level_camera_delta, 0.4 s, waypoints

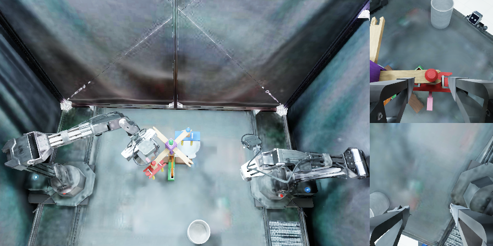R 294 978 250, -14 99 0, 93 13 35, 51. L -105 989 311, 43 79 -43, -70 -1 -71, 46. Camera 1228, 3 90 43, 100 -3 0

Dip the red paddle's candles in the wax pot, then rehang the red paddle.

R500500500500500500501 L506514495500500501501
